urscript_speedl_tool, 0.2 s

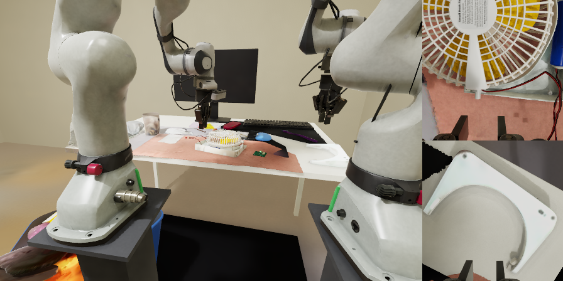R 434 179 745, 0 100 0, 26 0 -97, 25. L -39 248 920, -5 100 -1, -40 -3 -92, 30. Camera 333, 0 33 94, 100 0 0

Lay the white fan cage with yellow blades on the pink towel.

speedl(in_tool([0.000, 0.000, 0.000, 0.00, 0.00, 0.00]), a=5) # right
rq_move(181) # right
speedl(in_tool([0.000, -0.001, 0.002, -0.01, -0.01, 0.00]), a=5) # left
rq_move(169) # left
